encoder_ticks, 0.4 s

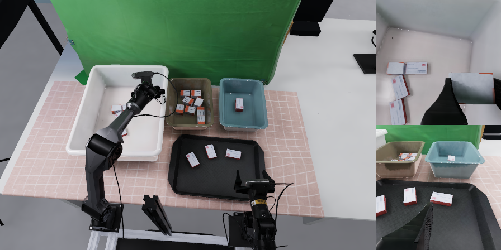R joints 1 -2 1 4 22 -4, 172 -286 139, 95 5 -31, 6 -100 1, 100. L joints -24 117 -108 27 59 -45, 508 172 188, 57 18 -80, 23 -97 -5, 52. Camera -142 -46 1029, 51 3 -86, 6 -100 1
2061,2024,2063,2098,2302,2000,100,1770,3374,814,2359,2723,1540,52

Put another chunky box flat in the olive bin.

2061,2024,2063,2098,2302,2000,100,1616,3452,688,2362,2781,1594,35
